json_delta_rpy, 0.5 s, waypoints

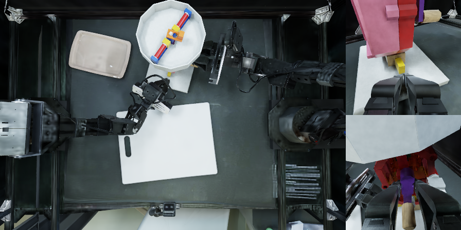R 219 -61 157, 24 96 -14, 95 -26 -19, 18. L 162 10 31, 76 -53 -37, -57 -82 0, 0. Camera 15 -8 701, 3 -1 -100, 0 -100 1

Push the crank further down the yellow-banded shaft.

{"right": {"position": {"x": -2.0, "y": -1.2, "z": -2.2}, "rotation": {"roll": -0.1, "pitch": 0.1, "yaw": 0.0}, "grip": 0.00}, "left": {"position": {"x": 6.5, "y": -0.4, "z": -16.9}, "rotation": {"roll": -0.1, "pitch": 0.6, "yaw": 0.5}}}
